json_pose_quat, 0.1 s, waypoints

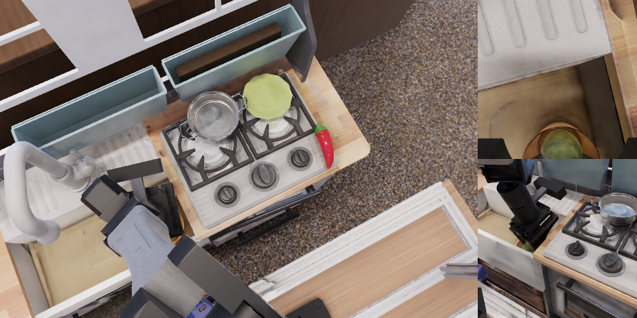R 279 107 -71, 25 -15 -96, -24 -97 8, 41. Camera 154 9 746, 22 -12 -97, -45 -89 1
{"arm": {"position": [0.279, 0.107, -0.071], "rotation": [0.058, 0.983, -0.116, 0.133], "gripper": 0.041}}

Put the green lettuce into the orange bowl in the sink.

{"arm": {"position": [0.279, 0.106, -0.071], "rotation": [0.054, 0.982, -0.120, 0.133], "gripper": 0.000}}
